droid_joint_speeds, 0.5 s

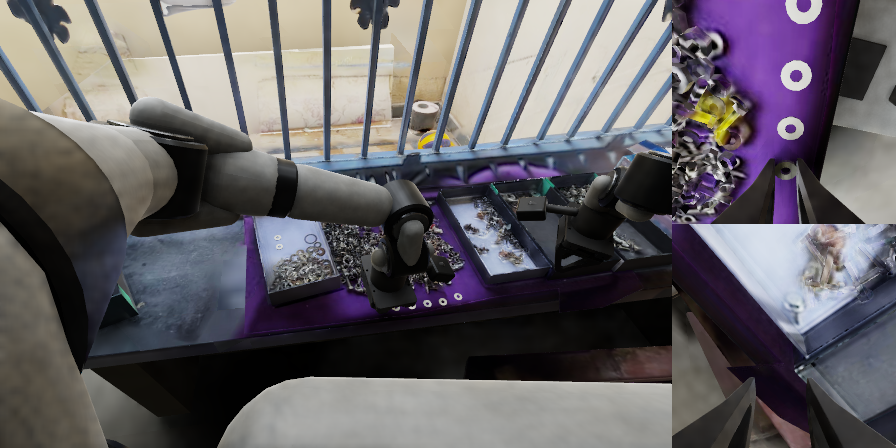R joints -20 80 -27 -128 -3 56 -66, 434 -343 74, 1 0 -100, 89 -46 1, 32. L joints -63 14 -88 -94 64 68 4, 371 -20 13, 1 0 -100, -97 -22 -1, 13. Torso joints 560. Base. Camera 62 61 549, 69 1 -72, 2 -100 1

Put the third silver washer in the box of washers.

[0.00, 0.00, 0.00, 0.00, 0.00, 0.00, 0.00, 0.65, -0.25, 0.31, 0.13, -0.32, 0.14, 0.01, 0.02, 0.91, 0.000, 0.000, 0.000, 0.000]
